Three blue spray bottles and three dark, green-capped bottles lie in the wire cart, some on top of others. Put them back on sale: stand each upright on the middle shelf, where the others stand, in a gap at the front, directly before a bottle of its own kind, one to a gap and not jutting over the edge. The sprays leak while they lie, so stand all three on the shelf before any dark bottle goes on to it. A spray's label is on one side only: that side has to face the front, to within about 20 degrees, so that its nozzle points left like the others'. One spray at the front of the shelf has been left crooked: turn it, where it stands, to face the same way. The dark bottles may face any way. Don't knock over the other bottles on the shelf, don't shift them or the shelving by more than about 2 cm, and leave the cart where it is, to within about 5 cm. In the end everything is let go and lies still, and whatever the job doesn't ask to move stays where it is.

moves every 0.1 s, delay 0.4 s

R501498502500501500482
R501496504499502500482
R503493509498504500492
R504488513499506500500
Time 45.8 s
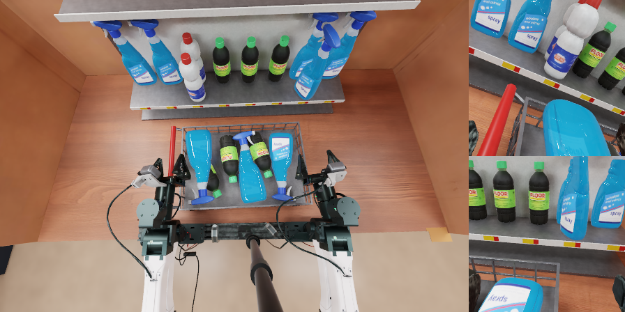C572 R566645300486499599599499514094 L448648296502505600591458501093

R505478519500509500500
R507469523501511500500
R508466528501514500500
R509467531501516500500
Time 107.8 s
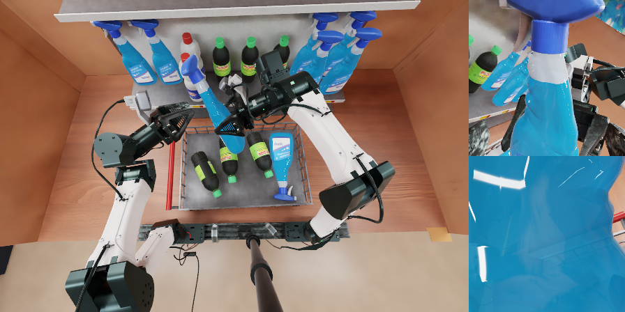C572 R487619313410538479501550587088 L474604316581485556534435432078

R501503498
R501501498
R501498499
R501497499
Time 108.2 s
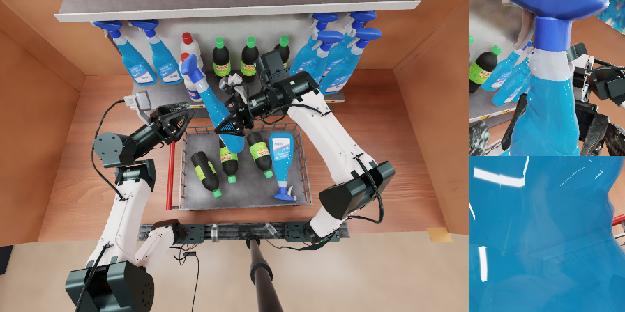C572 R487620313410538479501551586088 L474604316581485556534435432078

R501497499
R501497499 L508499506501502501500
R501497499 L516500512502503501500
R501497499 L513501510
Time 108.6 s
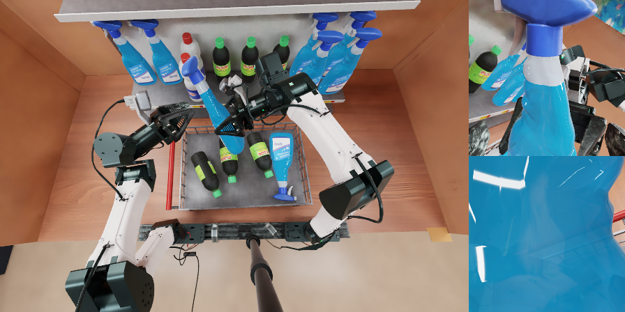C572 R487621313410538478502552585088 L474604316581484556534435432078

R501497499 L505501506
R501498499 L499498502
L499497501
L499497501
L499497500
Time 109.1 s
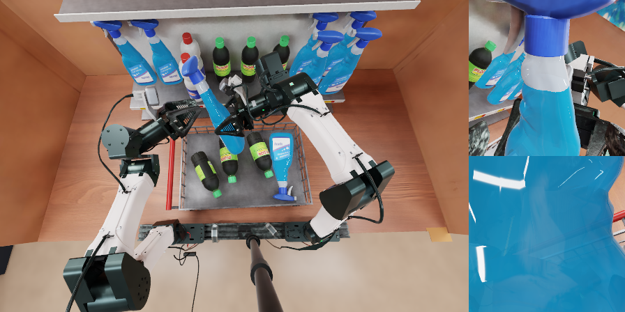C572 R488620313410538479502552586088 L478605318584485553532436431078

L505497504
L511496507
L514496510
L513499512
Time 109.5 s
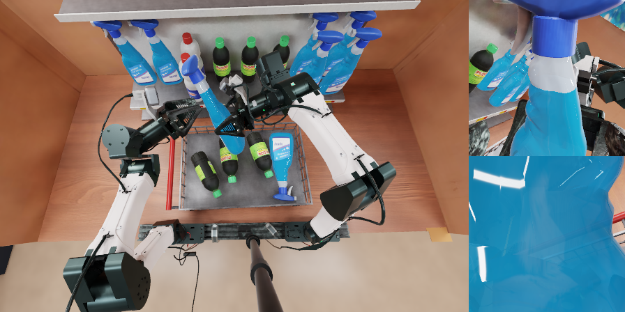C572 R488620313410538479502551586088 L478604319583485553533436430078

L509500510
L507501509
L506501508
L506501507
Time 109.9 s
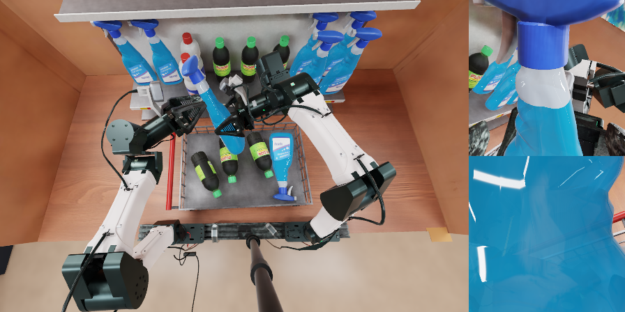C572 R488620313410539479502551586088 L483603321584484552532437429078

L504501506
L505501506
L506501506
L505502505
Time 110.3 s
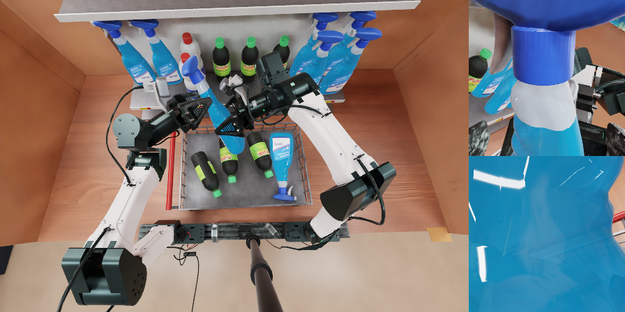C572 R488620313410539479502551586088 L485602323583484553533438429078

L502502504
L500503503
L500503502498500500460
L500503502498501500460
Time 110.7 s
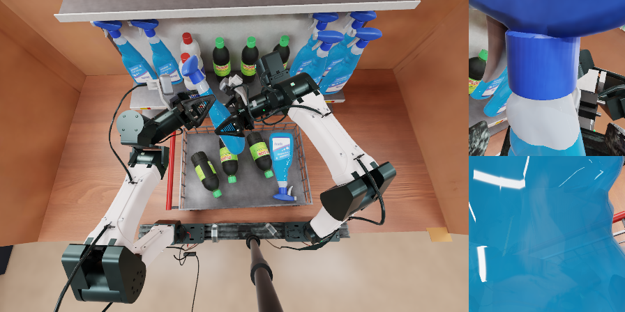C572 R488620313410539479502551586088 L487602324583484553533438429078

L501503501498501500460
L499503502498500500460
L499503502498500500460
L499503502498500500460
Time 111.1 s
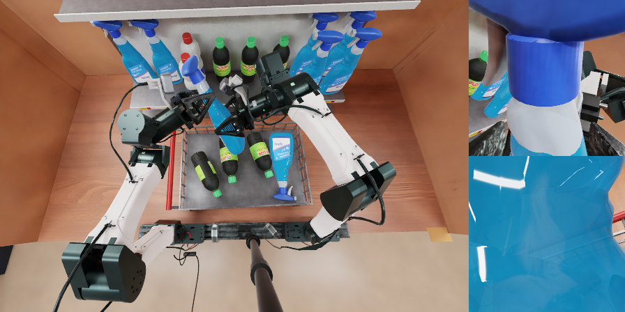C572 R488620313410539480503551586088 L487601325583484553533438429047

R499499499501499500514 L499503501
R499499499501499500506 L499503501
R499499499501499500505 L499503501
L498498500
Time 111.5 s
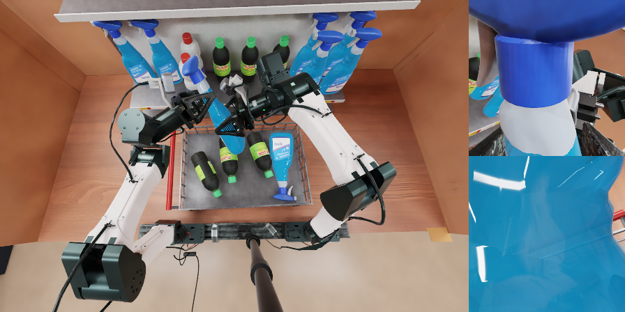C572 R488620313410539480503552585088 L488602325584484553533438429046

L498495500
L498495499
L498495499
L499496500
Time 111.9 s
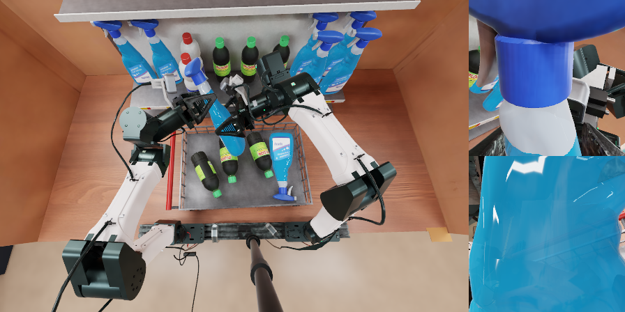C572 R488620313410538479502551586093 L488604325585486552532436430046

L499496500
R500501502 L498497500
R500501502 L498497500
R499501502 L499498500
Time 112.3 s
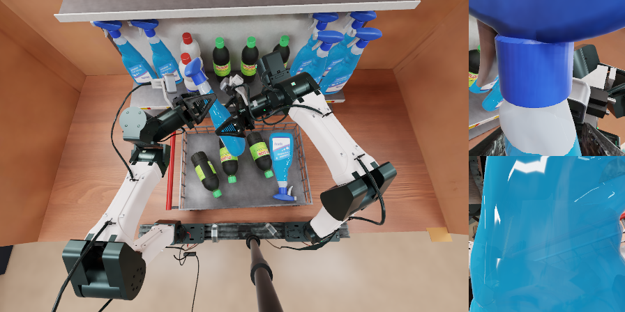C572 R488620313410539479502551586093 L488603325585486551532436430046

R499502501 L499498500
R499503501
R500504501
R500504501
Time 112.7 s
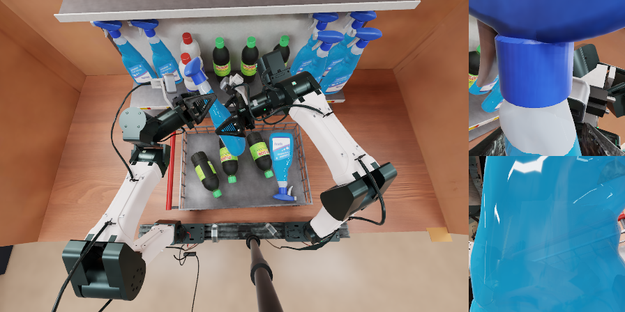C572 R488619313410539480502550586093 L488603325584485552532436430046

R500504501
R500504501
R500504501
R500504501
R500504502499502500500
R500504503499505500500
R502506502498507499500
R513502502496511497500 L502501497
R523497505496514497500 L503500496499503500490
R535494505497515495500 L497501499500501500490
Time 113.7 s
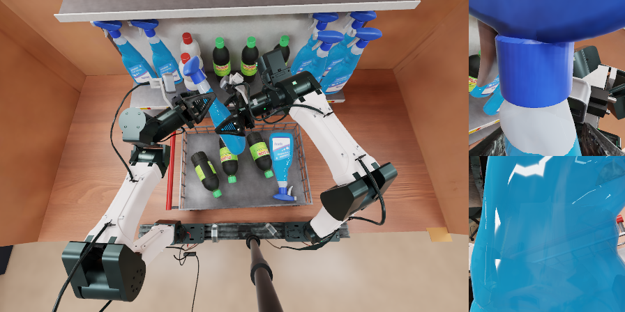C572 R487619314409537481502548588093 L487602326583485554535437430046

R543491506499515494500 L492501501501498500490
R544493506501514493500 L489503503502497500490
R544502504503515491500 L485501504503494501490
R545510502504517489500 L481500505503492502490
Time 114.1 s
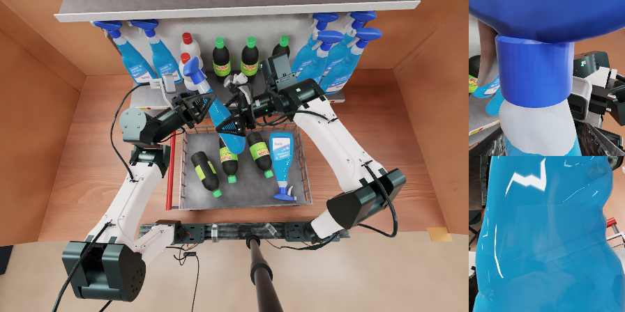C572 R492617315407536489509550586093 L487603325583485554534437430046

R542513500504517488500 L481500504503491502490
R543515500504518487500 L477498504504488504490
R546518501504520486500 L474494503504485505490
R540520502502518487500 L476491502505487505490
